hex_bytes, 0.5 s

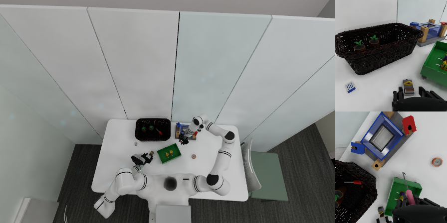R 122 1290 481, -28 95 -9, 62 12 -77, 14. L -132 1423 409, 39 62 68, 87 1 -50, 37. Camera 1462, 1 86 50, 100 -1 0

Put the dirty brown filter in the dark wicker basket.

800800800800800800FFF7E97FC8727FD7F980265F
